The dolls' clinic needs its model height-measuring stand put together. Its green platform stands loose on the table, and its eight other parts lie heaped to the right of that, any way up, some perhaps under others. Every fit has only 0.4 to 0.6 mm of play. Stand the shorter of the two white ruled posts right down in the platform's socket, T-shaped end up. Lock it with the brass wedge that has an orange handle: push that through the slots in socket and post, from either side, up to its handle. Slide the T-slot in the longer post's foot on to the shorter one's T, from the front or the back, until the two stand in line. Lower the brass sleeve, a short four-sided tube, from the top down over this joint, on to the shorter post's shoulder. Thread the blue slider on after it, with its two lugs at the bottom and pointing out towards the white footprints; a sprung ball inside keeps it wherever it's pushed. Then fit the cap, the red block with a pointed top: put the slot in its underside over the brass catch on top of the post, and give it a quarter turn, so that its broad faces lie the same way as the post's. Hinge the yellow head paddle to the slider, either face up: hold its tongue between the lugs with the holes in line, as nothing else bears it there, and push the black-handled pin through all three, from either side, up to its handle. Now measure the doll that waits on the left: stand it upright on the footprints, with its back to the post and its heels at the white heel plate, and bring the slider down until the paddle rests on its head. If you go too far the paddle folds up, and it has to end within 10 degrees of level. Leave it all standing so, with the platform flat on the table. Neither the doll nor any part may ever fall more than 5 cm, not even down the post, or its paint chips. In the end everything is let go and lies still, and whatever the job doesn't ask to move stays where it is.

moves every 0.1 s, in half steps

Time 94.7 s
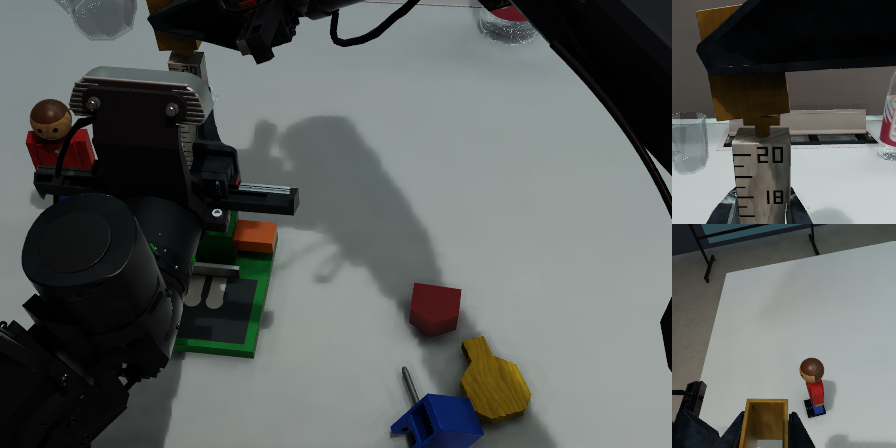C550 R468592373408539507514515598019 L474608372510494599600501490022

R500480496504498504490
R500484496
R500488498
R500494498
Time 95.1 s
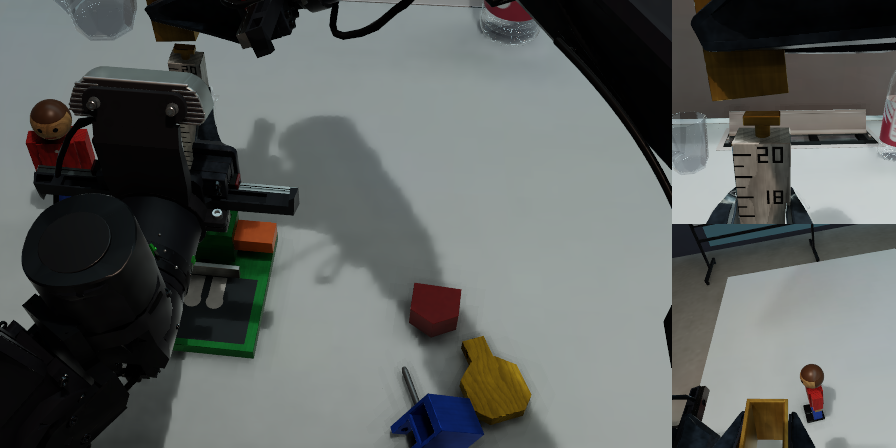C550 R468590372408537507514514598019 L474608372510494599600501490022

hold
hold
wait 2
R500506500
R500512500
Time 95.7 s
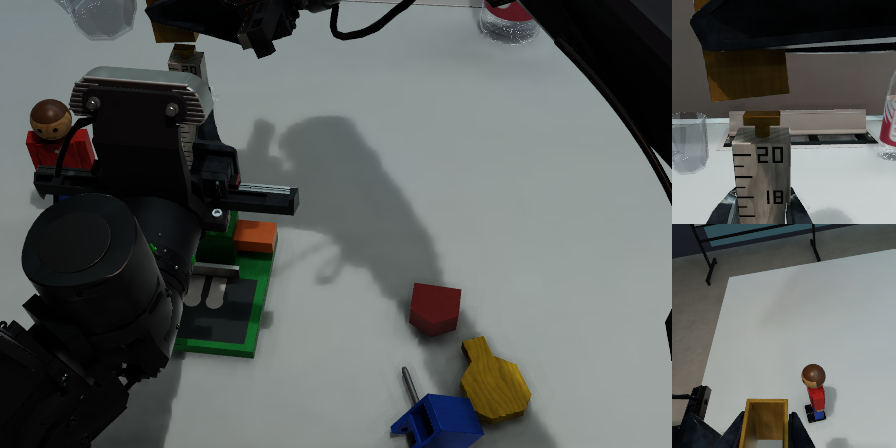C550 R468591372408537507513515598019 L474608372510494599600501490022

R500514500
R500512502
R500510502
R500512502
